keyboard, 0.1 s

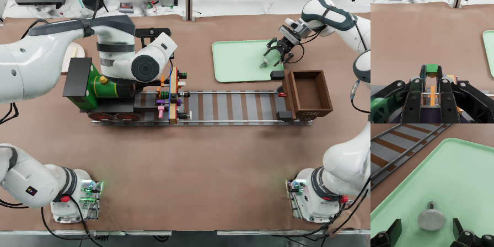R 447 1001 741, -59 71 -39, -56 -1 83, 76. L -115 725 576, -3 71 70, 100 1 3, 15. Camera 1039, -1 94 35, 100 1 0

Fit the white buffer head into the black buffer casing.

R> a2 f2 s1 L> x15
